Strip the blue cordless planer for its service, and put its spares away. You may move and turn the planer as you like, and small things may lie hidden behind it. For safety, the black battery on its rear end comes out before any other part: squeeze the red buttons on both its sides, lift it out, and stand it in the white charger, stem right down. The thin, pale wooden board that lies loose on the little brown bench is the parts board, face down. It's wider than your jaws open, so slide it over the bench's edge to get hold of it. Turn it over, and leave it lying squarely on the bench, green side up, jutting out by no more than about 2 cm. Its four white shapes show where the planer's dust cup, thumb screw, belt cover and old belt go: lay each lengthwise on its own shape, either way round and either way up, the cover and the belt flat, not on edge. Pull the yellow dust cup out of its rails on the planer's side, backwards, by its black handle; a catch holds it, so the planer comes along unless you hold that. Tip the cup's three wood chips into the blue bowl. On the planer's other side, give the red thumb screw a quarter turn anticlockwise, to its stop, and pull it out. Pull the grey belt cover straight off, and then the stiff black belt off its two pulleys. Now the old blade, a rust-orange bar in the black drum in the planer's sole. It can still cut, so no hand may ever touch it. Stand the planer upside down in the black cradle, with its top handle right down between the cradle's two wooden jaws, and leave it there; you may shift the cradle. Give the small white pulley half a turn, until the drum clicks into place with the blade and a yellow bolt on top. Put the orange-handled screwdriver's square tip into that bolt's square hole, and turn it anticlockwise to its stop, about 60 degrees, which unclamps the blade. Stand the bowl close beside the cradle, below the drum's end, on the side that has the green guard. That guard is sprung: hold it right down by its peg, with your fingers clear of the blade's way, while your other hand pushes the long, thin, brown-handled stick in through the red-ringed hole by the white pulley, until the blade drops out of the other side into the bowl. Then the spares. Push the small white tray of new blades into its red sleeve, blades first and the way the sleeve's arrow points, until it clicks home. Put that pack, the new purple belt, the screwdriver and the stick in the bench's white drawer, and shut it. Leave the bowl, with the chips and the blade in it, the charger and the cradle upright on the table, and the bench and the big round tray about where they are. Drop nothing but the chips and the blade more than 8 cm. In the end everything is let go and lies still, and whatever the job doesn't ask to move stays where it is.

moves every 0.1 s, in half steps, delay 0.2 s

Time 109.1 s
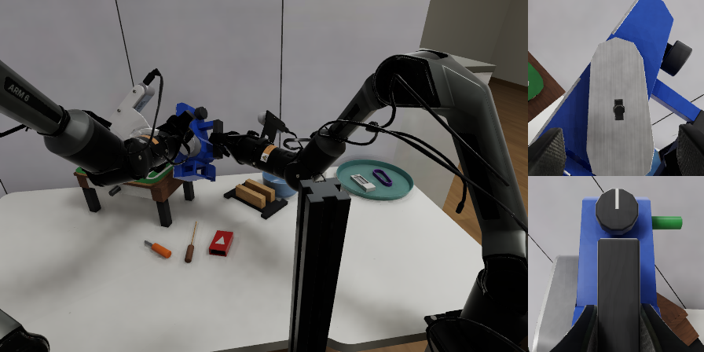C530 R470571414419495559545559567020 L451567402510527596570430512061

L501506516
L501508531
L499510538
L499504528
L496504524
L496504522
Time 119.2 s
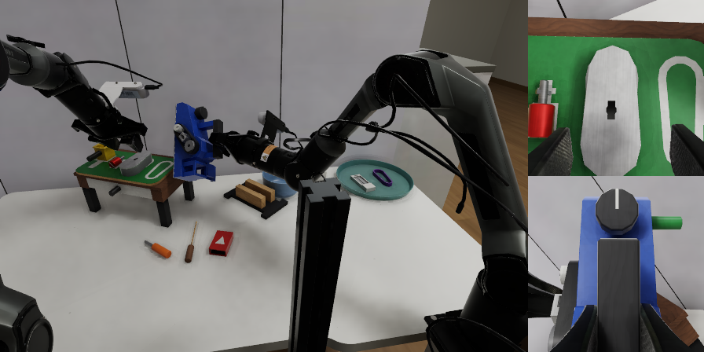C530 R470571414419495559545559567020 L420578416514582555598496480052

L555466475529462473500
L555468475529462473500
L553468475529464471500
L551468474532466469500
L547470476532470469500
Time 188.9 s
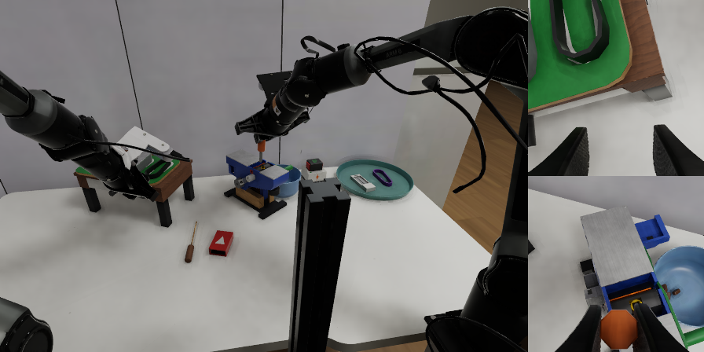C530 R496572417468570564590502543017 L429593394504579561586528458034

R510512522491534492490 L438504520488486476500
R513512520491534492490 L438504518490488474500
R513514519493530493490 L442504516492490474500
R514514515493528493490 L451504514494492477500
R514514513495526495490 L457502513496494479500
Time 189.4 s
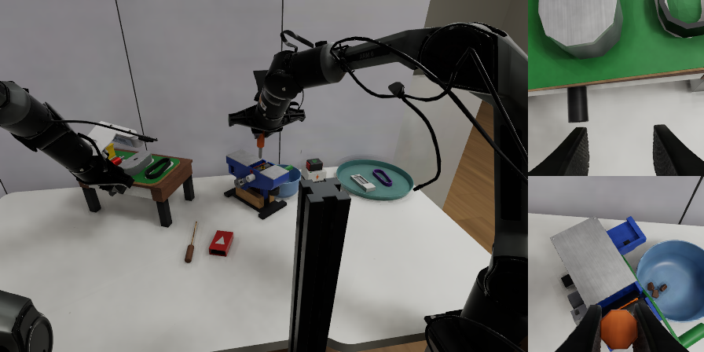C530 R495572422482573566597503523017 L415594398509583555594511467034

R513512506495518493490 L474502510498496486500
R512514510495524493490 L491500507499500492500
R514516515495530493490 L499500504
R512516512495528493490 L501500504
R513520504497518493490 L501500506
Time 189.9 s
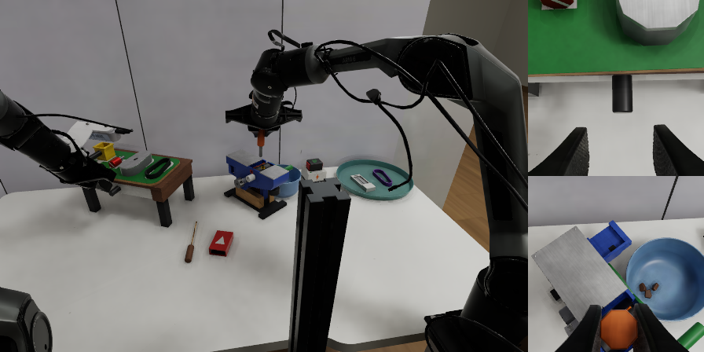C530 R496573425490574566599503511017 L407594399515583553596501472034

R513522498497510493490 L501498506
R511524498497506493490 L501498504
R511528496497504493490
R511532496497504493490
R511526496499504494490
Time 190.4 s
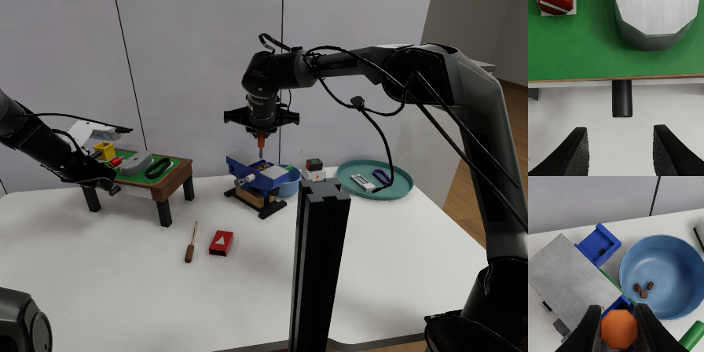C530 R496575427498575566600503500017 L407594400516583554596500471034

R509522497499502494490
R507518497499502494490
R507516495497500493490
R507514495497502493490
R507514495497502493490
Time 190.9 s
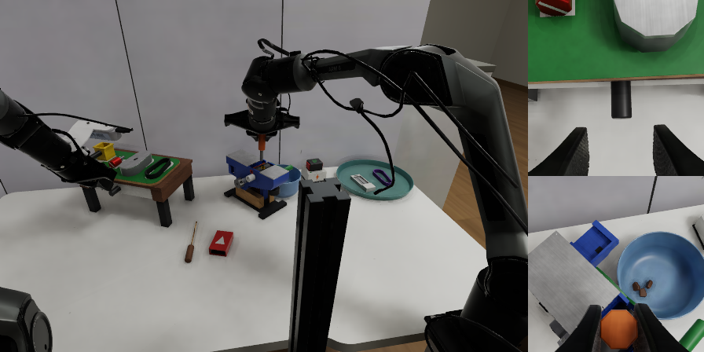C530 R496577427499575566600503498017 L407594400516583553596500471034

R507512495499502494490
R507508497
R507504497
R506502499
R504502499
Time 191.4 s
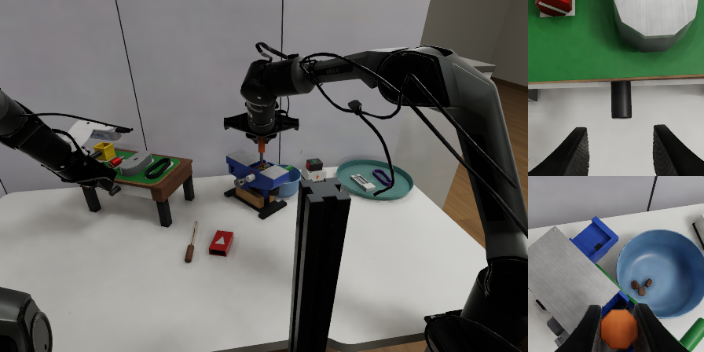C530 R496578427500575566600501499017 L407594400516583554596500471034

hold
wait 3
R500504498498498500490
R500506498
R501508496
R501510496498500502490
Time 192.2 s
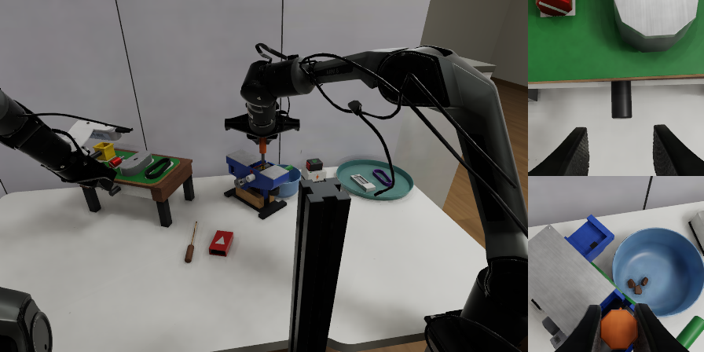C530 R497579427501575566600500498017 L407594400516583554596500471034

R500508498
R498504500
R496504501
R496504501
R496506501
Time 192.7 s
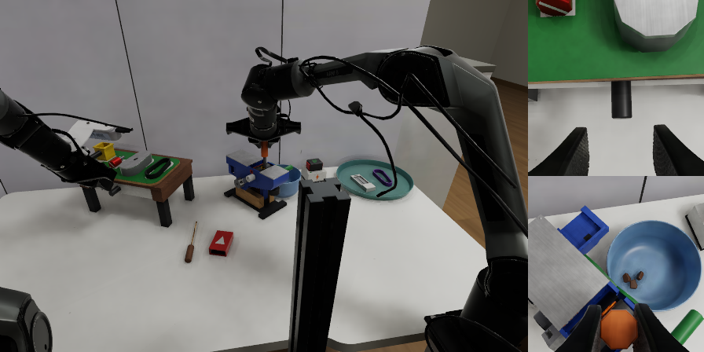C530 R498580426502576565600499498017 L407594400516583554596500471034

R496508501
R493512503
R493518503
R494518501
R496518501
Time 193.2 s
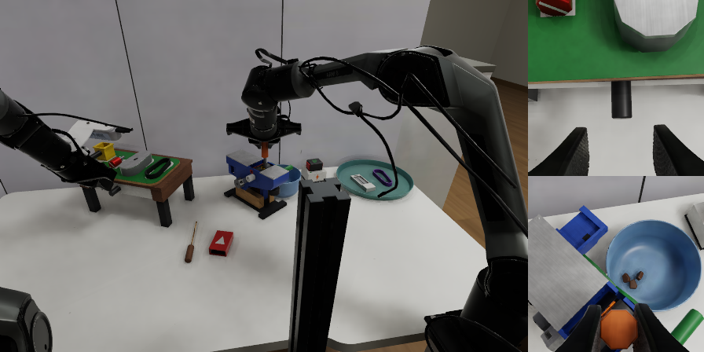C530 R498581426502576565600499497017 L407594400516583554596500471034

R496518499
R496518497
R496518497
R496518497
R496516497
R498516498
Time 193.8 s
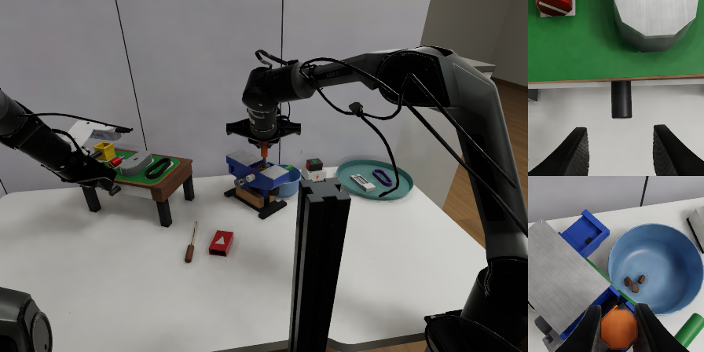C530 R498581426502575566600500498017 L407594400516583554596500471034

R498514498
R498514498
R501514496
R501512496
R500512498
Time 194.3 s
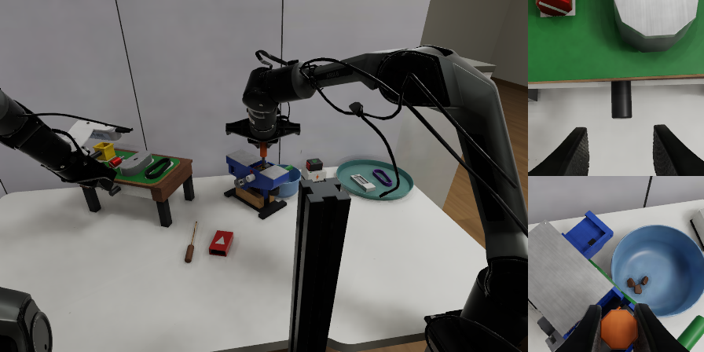C530 R497581427500575566600501499017 L407594400516583554596500471034

R501512496
R500512498
R500512498
R500512498
R501512496
R501512496
R501512496
R500504498
R502496498
R502488498
R502480498
R501482496
R500482498
R501468504
R503466505
R503466505
